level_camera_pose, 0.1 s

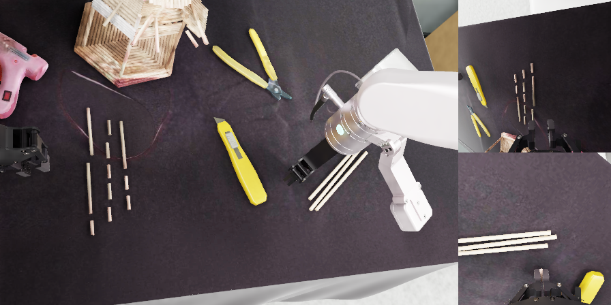R 347 692 287, 1 100 -1, -73 0 -69, 3. L -24 621 226, 56 82 8, -81 57 -12, 18. Camera 709, 30 87 38, 95 -32 0
R587673322501600499427500431003 L494655307556582508419557488018

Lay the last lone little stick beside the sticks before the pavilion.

R574667318499600499421499439000
